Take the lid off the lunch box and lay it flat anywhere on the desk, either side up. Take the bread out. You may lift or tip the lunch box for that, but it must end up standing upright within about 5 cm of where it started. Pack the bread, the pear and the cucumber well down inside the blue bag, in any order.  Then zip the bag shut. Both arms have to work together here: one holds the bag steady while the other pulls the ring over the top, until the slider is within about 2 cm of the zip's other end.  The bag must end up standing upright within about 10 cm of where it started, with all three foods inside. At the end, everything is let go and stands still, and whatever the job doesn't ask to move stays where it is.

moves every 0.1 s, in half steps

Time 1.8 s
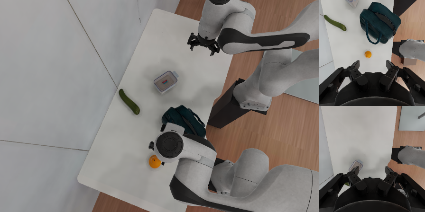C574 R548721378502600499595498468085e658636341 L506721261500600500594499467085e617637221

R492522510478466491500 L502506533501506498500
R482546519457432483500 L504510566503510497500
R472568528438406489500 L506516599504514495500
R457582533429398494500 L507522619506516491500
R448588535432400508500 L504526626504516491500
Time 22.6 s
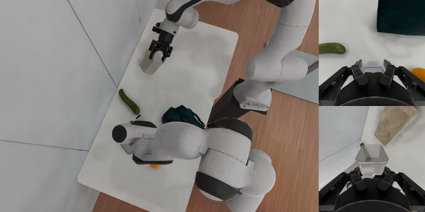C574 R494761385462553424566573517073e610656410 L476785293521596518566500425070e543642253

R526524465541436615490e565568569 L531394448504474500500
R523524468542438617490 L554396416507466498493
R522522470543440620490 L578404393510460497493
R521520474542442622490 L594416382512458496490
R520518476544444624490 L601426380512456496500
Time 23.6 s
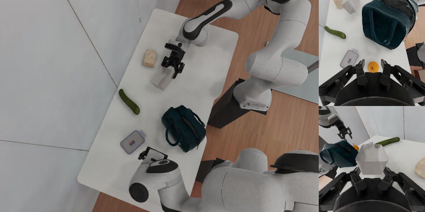C574 R510780371460537416424537553073e632691430 L496755258515590541592502462053e583629229

R507560492532474600490 L592436390510460491500
R496556500522486569490e556646505 L570458420504472495500
R485546511513496544490e543624500 L548478454501482498500
R472516521505504526490 L529498481496492500500
R471500531504506517490 L519510495494496498500
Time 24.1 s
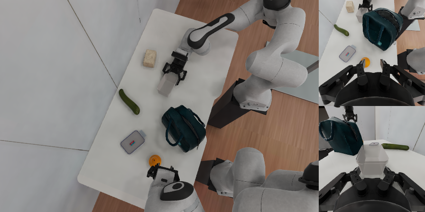C574 R512790366457530415411505546073e640712432 L505747247510587548597502476049e601631225

R478500534506506511490 L515514495493498497500
R484500535510504508490 L513514494493500497500
R487500534510504508514 L509512495494500500500
R487500534510504506512 L505508498
R487500534509504506512
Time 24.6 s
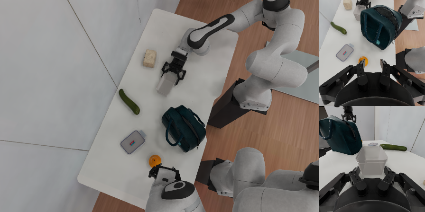C574 R511791368456530415412503547081e640714431 L507749246512588546597500476049e602631225

R490498526505504504507
R496492511
R498490499 L499496502
R500492494 L499496502
R504494491
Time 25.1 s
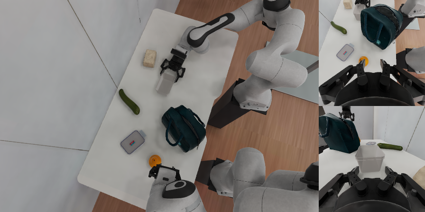C574 R509791372454531417412500548084e641714431 L506749246511588546597500476049e602631225

R504496491
R504496491
R503496493
R503498497
hold
